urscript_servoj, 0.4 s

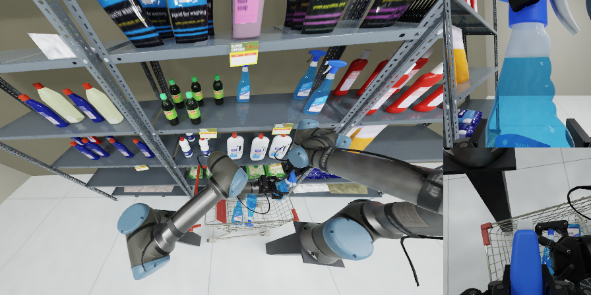R joints -59 -80 -131 -77 101 -147, 277 -325 -183, -38 3 -92, 7 100 0, 30. L joints -137 -166 -89 74 52 0, 273 -332 -300, 7 -100 1, -100 -7 1, 78. Camera -81 -12 479, 65 11 -75, 9 -99 -7
servoj([-1.0235, -1.3945, -2.2872, -1.3391, 1.7684, -2.5611]) # right
rq_move(167) # right
servoj([-2.3966, -2.9023, -1.5561, 1.2984, 0.9074, 0.0008]) # left
rq_move(27) # left

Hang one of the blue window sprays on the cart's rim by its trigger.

rq_move(254) # right
rq_move(127) # left
